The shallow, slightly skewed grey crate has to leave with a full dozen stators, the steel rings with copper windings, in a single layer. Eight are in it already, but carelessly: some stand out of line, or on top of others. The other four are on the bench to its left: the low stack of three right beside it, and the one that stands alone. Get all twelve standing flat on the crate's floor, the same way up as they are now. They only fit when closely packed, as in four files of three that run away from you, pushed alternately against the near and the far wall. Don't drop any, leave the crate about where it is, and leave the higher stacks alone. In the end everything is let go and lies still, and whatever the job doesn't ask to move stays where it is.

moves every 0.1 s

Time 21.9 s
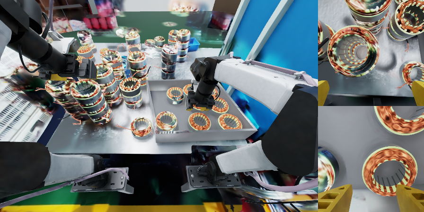C550 R549605338503599511600498498050 L434560337498589547600499505094

R494538480485502503500
R494538480485502503500
R494534481485501503500
R495527486488501502500
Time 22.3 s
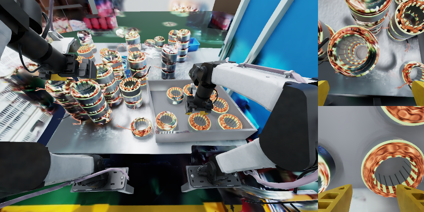C550 R549611335502600503600498496050 L434560337498589547600499505094

R496518491492500502500
R498509495496500501500
R499503498
hold
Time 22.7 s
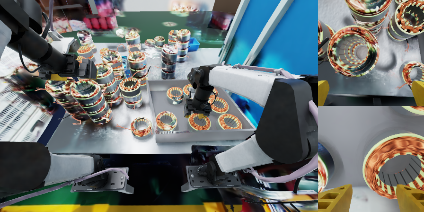C550 R548614333501600499600499496050 L434560337498589547600499505094

hold
hold
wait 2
R501510500
R501520500
